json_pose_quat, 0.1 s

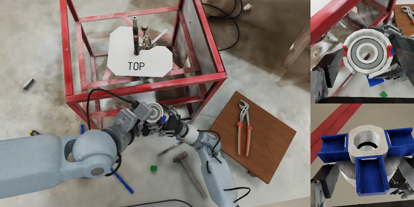R 380 -82 578, 39 73 57, -89 46 1, 76. L 373 -77 604, 46 -51 -72, -74 -67 1, 72. Camera 170 -26 1297, 32 -9 -94, -14 -99 5
{"right": {"position": [0.380, -0.082, 0.578], "rotation": [0.755, -0.237, 0.401, 0.461], "gripper": 0.076}, "left": {"position": [0.373, -0.077, 0.604], "rotation": [0.153, 0.849, -0.373, 0.340], "gripper": 0.072}}

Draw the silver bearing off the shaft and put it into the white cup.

{"right": {"gripper": 0.034}, "left": {"position": [0.371, -0.072, 0.631], "rotation": [0.151, 0.850, -0.372, 0.342], "gripper": 0.078}}
